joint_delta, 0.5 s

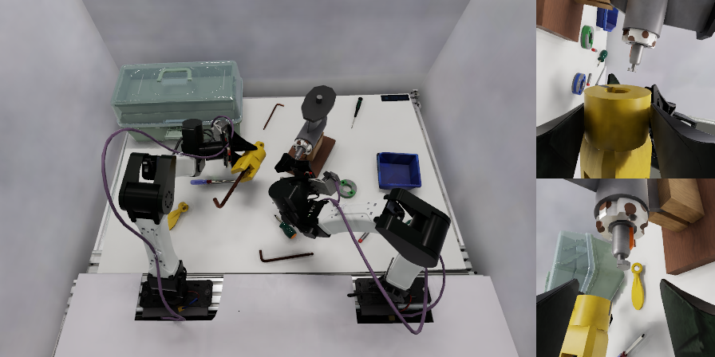R joints 59 98 46 26 71 87, 334 -35 155, 96 -23 -14, -23 -43 -87, 81. L joints -7 114 59 29 68 -73, 384 87 141, 22 -96 -17, 17 -13 98, 63. Camera -167 25 946, 50 2 -87, -1 -100 -2

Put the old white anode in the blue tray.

R449526502584472425499 L495481506469523510458
